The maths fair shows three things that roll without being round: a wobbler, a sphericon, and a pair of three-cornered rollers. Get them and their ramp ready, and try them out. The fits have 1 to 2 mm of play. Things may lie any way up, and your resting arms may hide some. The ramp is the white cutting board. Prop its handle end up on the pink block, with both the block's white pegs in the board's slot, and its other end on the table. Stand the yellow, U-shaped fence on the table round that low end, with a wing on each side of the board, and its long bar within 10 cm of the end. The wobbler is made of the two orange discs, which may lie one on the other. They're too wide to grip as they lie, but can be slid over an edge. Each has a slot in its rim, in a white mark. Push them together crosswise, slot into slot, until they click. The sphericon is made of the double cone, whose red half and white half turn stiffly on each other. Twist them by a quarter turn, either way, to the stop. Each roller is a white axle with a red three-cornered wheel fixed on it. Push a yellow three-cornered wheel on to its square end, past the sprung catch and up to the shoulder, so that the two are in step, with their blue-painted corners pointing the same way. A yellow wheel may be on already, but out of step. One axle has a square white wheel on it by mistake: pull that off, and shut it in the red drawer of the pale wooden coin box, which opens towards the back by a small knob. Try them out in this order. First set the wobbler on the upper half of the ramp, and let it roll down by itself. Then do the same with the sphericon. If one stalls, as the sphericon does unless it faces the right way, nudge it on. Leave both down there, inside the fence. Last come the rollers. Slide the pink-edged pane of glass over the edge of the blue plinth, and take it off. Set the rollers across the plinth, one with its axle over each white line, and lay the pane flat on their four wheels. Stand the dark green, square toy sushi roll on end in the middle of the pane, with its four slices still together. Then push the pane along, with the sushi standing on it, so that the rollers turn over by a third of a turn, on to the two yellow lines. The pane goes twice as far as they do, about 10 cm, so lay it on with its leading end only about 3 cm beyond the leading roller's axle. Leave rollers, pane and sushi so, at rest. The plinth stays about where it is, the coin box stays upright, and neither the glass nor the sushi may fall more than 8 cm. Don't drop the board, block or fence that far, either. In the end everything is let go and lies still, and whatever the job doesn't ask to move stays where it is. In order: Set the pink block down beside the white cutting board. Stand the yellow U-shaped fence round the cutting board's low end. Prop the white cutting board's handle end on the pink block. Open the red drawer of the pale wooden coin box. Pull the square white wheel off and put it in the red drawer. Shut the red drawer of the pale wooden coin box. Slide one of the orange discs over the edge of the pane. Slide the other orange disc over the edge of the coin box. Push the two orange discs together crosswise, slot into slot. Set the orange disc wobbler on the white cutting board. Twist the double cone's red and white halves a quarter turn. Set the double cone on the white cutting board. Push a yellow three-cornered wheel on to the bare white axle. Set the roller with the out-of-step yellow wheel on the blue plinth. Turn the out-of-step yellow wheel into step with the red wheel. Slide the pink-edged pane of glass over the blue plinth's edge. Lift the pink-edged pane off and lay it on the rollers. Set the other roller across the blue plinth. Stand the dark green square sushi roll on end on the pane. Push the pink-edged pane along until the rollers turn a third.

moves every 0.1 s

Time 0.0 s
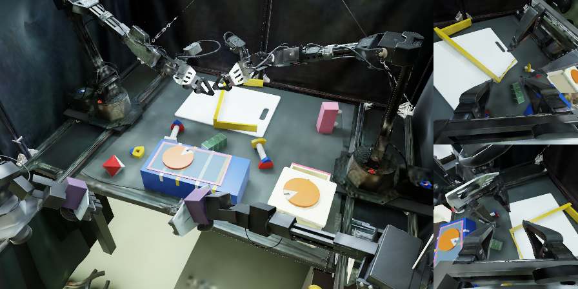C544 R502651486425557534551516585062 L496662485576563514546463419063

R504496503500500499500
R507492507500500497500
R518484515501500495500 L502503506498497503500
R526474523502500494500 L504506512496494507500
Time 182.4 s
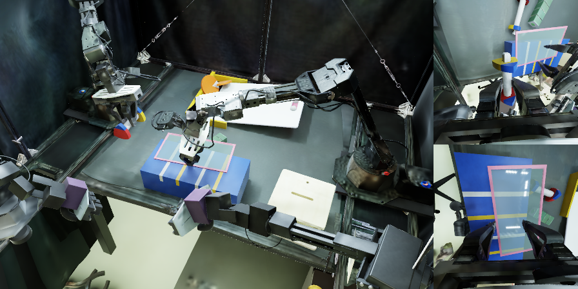C544 R482676425483597520531487594063 L438658435528595487591470473016

R502461500489498507500
R509454507481498510500
R517456517471499513500
R521464522465500514500
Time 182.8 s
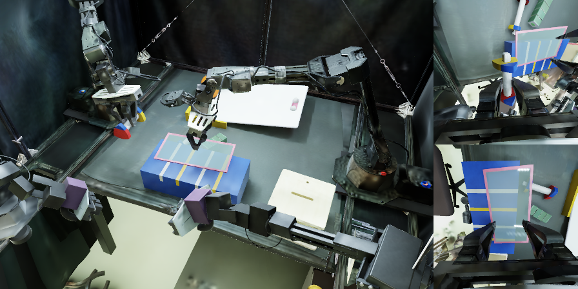C544 R488666432476597495530512595063 L438658435528595487591470473016

R519475521461500515500
R516480516460500515500
R511486510459500515500
R508489507459499515500
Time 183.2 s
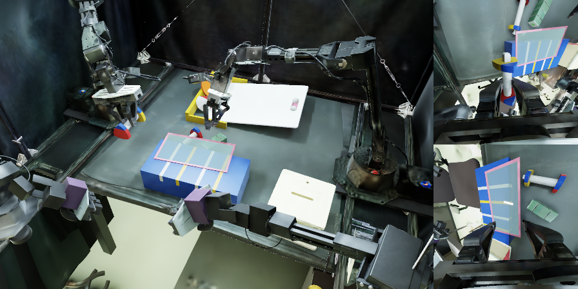C544 R496662443463580453526558577063 L438658435528595487591470473016

R504498504459499514500
R502507503459499513500
R498513500460498513500
R495517498462498513500
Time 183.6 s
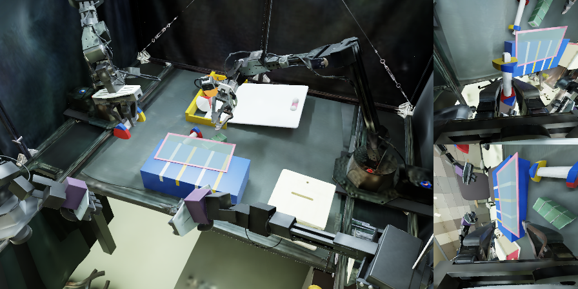C544 R499666448454549426518587546063 L438658435528595487591470473016

R492514495470498511500
R490510492478498508500
R490501491488498506500
R490495490495498505500
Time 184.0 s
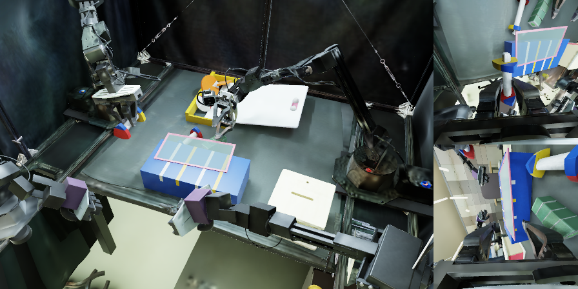C544 R499673449452522415513598518063 L438658435528595487591470473016

R491492491499498505500
R491492491500498504500
R492493491500498504500
R492493491500498504500
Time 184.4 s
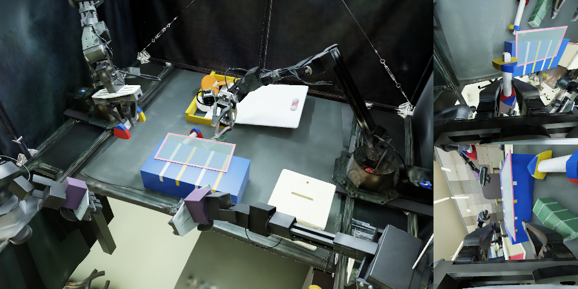C544 R498673449451521415511598517063 L438658435528595487591470473016

R493494492500498503500
R495496493
R498498496
hold
